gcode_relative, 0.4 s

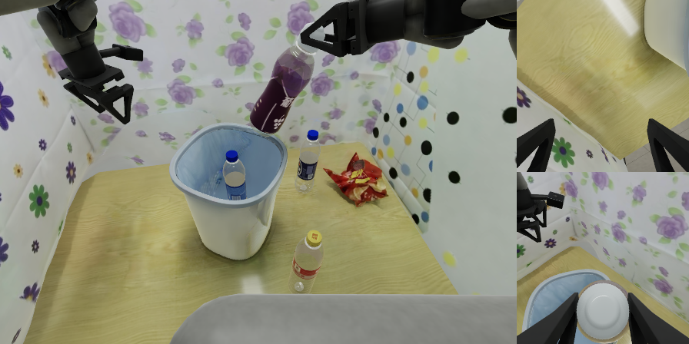R 514 -28 543, 51 79 -35, 82 -57 -8, 40. L 520 365 389, 4 -3 -100, -51 -86 0, 76. Base. Camera 63 61 686, 70 0 -72, 0 -100 0

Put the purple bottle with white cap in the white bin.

T1 G91 G1 X-12.9 Y33.3 Z-29.1 A-3.9 B2.2 C3.7 S0.0
T2 G91 G1 X0.0 Y0.0 Z0.0 A0.0 B0.0 C0.0 S76.7
